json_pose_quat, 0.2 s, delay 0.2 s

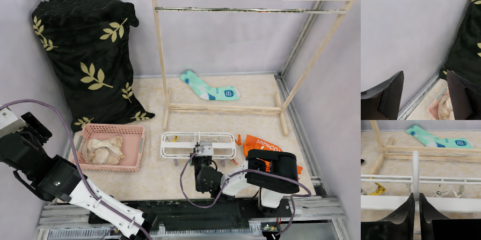R 232 -52 140, 100 0 3, 0 -100 -1, 6. L 150 471 428, 75 66 0, 66 -75 0, 62. Camera -184 18 932, 56 0 -83, -3 -100 -2
{"right": {"position": [0.232, -0.052, 0.140], "rotation": [0.001, -0.696, 0.003, -0.718], "gripper": 0.006}, "left": {"position": [0.150, 0.471, 0.428], "rotation": [0.250, -0.662, -0.250, -0.661], "gripper": 0.062}}

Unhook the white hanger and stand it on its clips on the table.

{"right": {"position": [0.231, -0.054, 0.115], "rotation": [-0.017, -0.701, -0.002, -0.713], "gripper": 0.000}, "left": {"position": [0.150, 0.471, 0.429]}}
